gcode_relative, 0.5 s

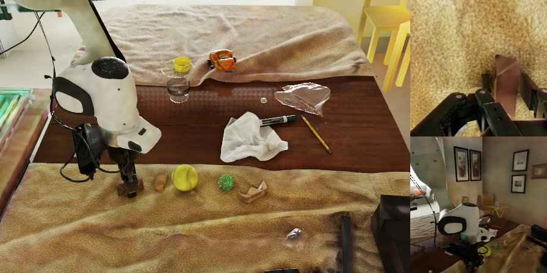R 441 -108 20, 0 0 -100, -38 93 0, 37. Camera 661 -840 834, -4 75 -66, 100 5 0

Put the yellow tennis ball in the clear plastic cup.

G91 G1 X84.4 Y12.9 Z74.1 A0.0 B0.1 C-4.3 S82.3
